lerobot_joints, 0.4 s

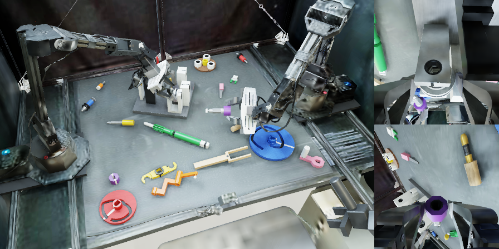R joints 32 10 34 -52 72 -110, -19 -134 84, 73 25 -64, -69 23 -69, 34. L joints 27 12 19 -38 45 -105, 111 27 94, -27 -47 -84, 90 -44 -4, 48. Camera -712 228 864, 64 -19 -74, -29 -96 0
{"right_j1.pos": 32.2, "right_j2.pos": 10.3, "right_j3.pos": 33.8, "right_j4.pos": -51.6, "right_j5.pos": 71.6, "right_j6.pos": -110.2, "right_grip.pos": 55, "left_j1.pos": 27.3, "left_j2.pos": 12.0, "left_j3.pos": 19.5, "left_j4.pos": -37.6, "left_j5.pos": 45.4, "left_j6.pos": -104.9, "left_grip.pos": 79}

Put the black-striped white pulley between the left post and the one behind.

{"right_j1.pos": 23.9, "right_j2.pos": 17.5, "right_j3.pos": 27.8, "right_j4.pos": -58.9, "right_j5.pos": 76.3, "right_j6.pos": -113.0, "right_grip.pos": 0, "left_j1.pos": 27.3, "left_j2.pos": 12.0, "left_j3.pos": 19.5, "left_j4.pos": -37.6, "left_j5.pos": 45.4, "left_j6.pos": -104.9, "left_grip.pos": 74}
